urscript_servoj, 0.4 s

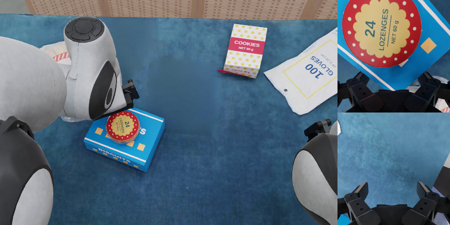R joints -1 -23 1 -157 0 133 24, 371 -254 213, -1 0 -100, -94 -34 1, 85. L joints -7 28 1 -124 -1 152 105, 561 186 37, 0 -1 -100, -41 91 -1, 85. Camera 164 16 870, 43 3 -90, 6 -100 0
servoj([-0.0153, -0.4088, 0.0098, -2.7416, -0.0008, 2.3272, 0.4269]) # right
rq_move(0) # right
servoj([-0.1233, 0.4940, 0.0121, -2.1578, -0.0248, 2.6517, 1.8380]) # left
rq_move(0) # left

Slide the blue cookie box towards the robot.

servoj([-0.2119, 0.4235, 0.0027, -2.2928, -0.0097, 2.7181, 1.7269]) # left
